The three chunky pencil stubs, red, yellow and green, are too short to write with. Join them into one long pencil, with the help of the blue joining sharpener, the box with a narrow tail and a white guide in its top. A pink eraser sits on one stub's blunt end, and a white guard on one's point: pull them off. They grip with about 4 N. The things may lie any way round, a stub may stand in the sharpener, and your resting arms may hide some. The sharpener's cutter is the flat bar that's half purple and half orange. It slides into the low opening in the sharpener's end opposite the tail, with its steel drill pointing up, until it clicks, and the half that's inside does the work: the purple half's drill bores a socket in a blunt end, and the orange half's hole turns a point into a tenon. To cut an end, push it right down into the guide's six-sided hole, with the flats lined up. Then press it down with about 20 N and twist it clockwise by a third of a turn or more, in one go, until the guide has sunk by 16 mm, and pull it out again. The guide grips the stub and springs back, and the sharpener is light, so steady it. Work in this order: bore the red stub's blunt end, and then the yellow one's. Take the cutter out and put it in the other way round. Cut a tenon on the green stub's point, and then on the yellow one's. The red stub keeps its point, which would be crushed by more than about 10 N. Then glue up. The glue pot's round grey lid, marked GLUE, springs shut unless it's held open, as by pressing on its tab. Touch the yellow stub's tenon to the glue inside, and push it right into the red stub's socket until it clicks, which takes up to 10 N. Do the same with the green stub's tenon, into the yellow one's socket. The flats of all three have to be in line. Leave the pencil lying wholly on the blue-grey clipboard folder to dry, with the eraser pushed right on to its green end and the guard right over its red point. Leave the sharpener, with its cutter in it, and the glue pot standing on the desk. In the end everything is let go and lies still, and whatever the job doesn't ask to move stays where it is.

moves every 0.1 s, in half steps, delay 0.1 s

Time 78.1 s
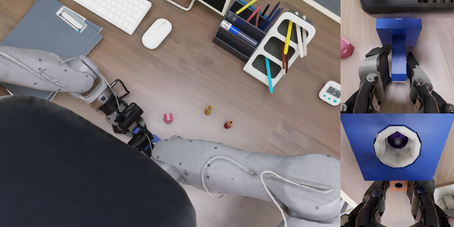C580 R494738254498600502567500574026e554623238 L474735274565547440433500426020e381645303

R561502449e547494461 L493506508
R567504439493504495490 L487510514
R552498454 L495504507
R530498475499456498490
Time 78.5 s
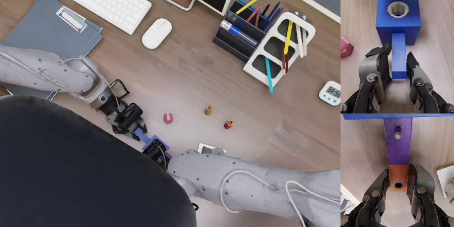C580 R504738245499600501568500574026e560621232 L473735274565547441433500426020e381645303

R515500490501410497490
R505498502503392496490e467458536
R509498500502392495490e468466529
R507498501501394497490
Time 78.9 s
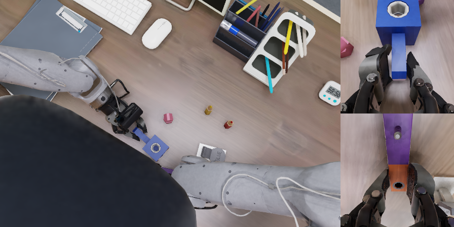C580 R506738243499600501513499599026e557614236 L473735274565547441433500426020e381645303

R506498499501394497490
R510498501502394495490
R509500500502392495490e461472524
R509500500501392497490e463476520
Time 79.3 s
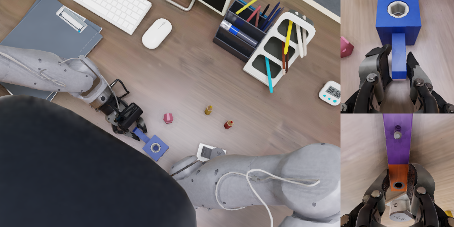C580 R506738243499600501439498579026e548607242 L473735274565547441433500426020e381645303

R505500497501396497490
R509498500502394495490
R508498498500392496490
R509498500500392496490e451478515
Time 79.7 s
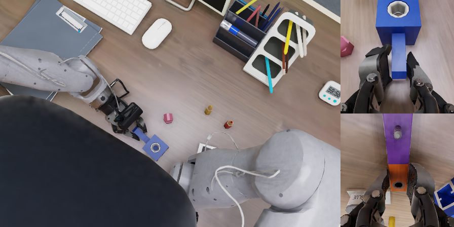C580 R506738243498600501401498514026e538602247 L473735275565547441433500426020e381645303

R513498502502392495490e462484509
R508500502504396498490
R507500501501394497490
R511504499500436496490e478496505
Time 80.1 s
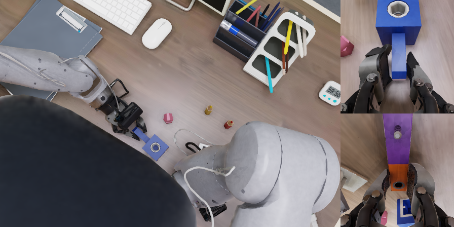C580 R506738244497600501420499440026e528599250 L473735275565548441433500426020e381645303

R511506503500482496490e528512496
R501506502500502500520
R497502499501502502520
R500500500501500502517
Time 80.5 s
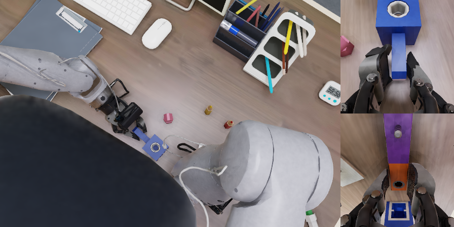C580 R507739244500600501432501426034e527599250 L473735275565548441433500426020e381645303

hold
hold
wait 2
R520500482
R537500464
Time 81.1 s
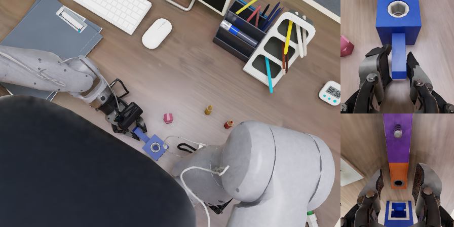C580 R508739244499600502432500426044e528599250 L473735275565548441433500426020e381645303

R550502454e557508483
R546502459e560510481
R529502470
R511500487499502498460
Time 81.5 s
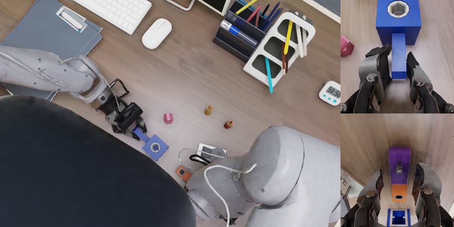C580 R516739237499600502433500426044e536600247 L473735275565548441433500426020e381645303

R504500498500500500460
R499500498500500500468
R500500500500500500475
R500500500500500500475
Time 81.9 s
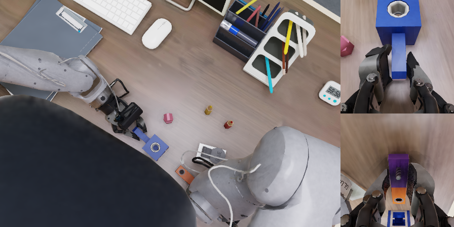C580 R517739236499600501432500426025e537600247 L473736275565548441433500426020e381645303

R500500500500500500475
R488498511
R480498518
R475496525
R482496521e510502497
R485496519e515504494
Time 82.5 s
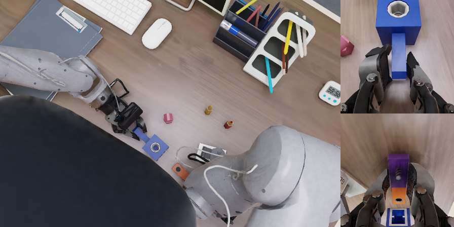C580 R513739238499600501433500426025e536600247 L473736275565548441433500426020e381645303

R486498517
R486498512
R488498511
R488498511
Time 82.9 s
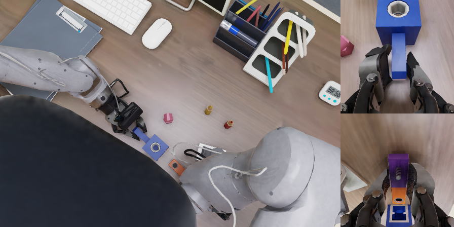C580 R511738241499600501432500426025e537600247 L473736275565548441433500426020e381645303

R491500512
R495500507e508504498
R496500502e510504497
hold
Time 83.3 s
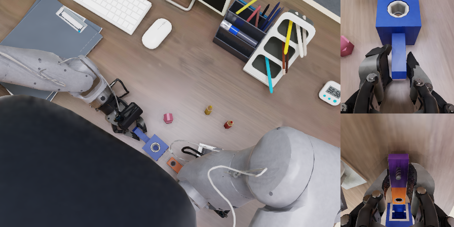C580 R510738242499600501433500426025e537600247 L473736275565548441433500426020e381645303

hold
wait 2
R497496504
R498492505500496500490
R495494512
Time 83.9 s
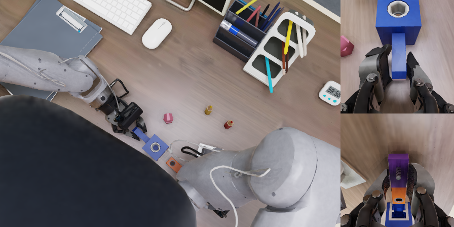C580 R510738242499600501433500426025e537601247 L473736275565548441433500426020e381645303

R490496515
R486498517
R485500515
R485500515
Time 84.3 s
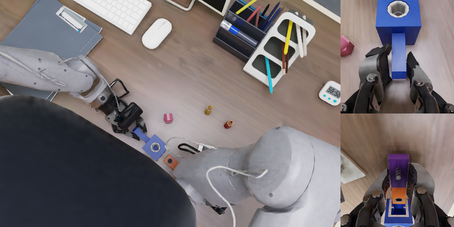C580 R508737244499600501434500425025e536600247 L473736275565548441433500426020e381645303

R483500514e506508499
R483500514e508508498
R484500516
R484500518
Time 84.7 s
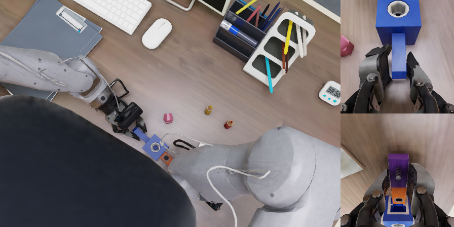C580 R505737246500600501434500425025e536601247 L473736275565548441433500426020e381645303

R482500521
R484500518
R482498517
R484500513
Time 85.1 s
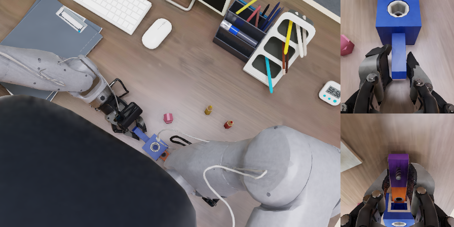C580 R503738249500600501434501425025e536602248 L473736275565548441433500426020e381645303

R488500511e508508498
R487500509e510510497
R483500511
R485500510
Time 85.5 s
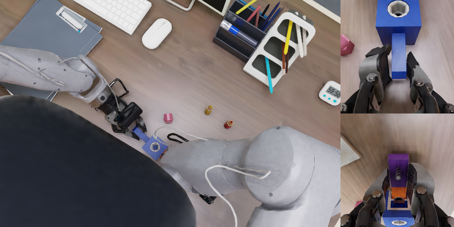C580 R501738251500600501434501425025e536603248 L473736275565548441433500426020e381645303

R486500512
R484500513
R487500509
R486500512
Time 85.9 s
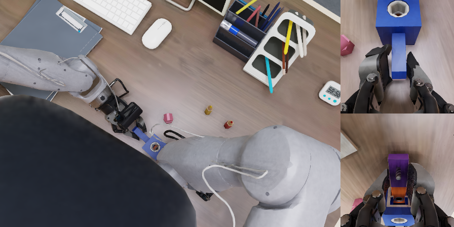C580 R499738253500600501434501425025e535604248 L473736275565548441433500426020e381645303

R484500513
R486500512e506510499
R486500512e508510498
R483500514
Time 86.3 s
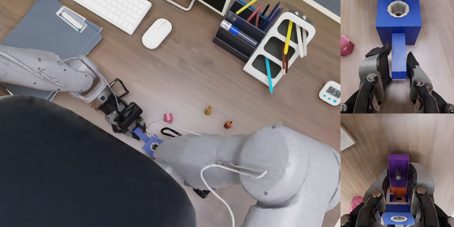C580 R497738254500600501434501425025e535605249 L473736275565548441433500426020e381645303

R483500514
R480498518
R476498522
R472496524
